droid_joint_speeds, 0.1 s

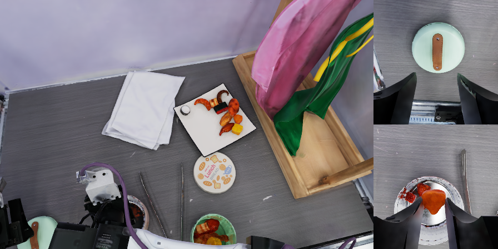R joints 69 134 126 -59 39 57, 262 155 121, 70 6 -72, 8 -100 0, 31. L joints 25 83 61 -52 7 22, 250 418 102, 29 1 -96, 5 -100 1, 57. Camera 147 2 769, 42 -10 -90, -22 -98 0

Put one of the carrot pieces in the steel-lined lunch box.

[0.00, 0.01, 0.00, -0.02, 0.01, 0.02, 1.00, 0.00, 0.00, 0.00, 0.00, 0.00, 0.00, 0.34]
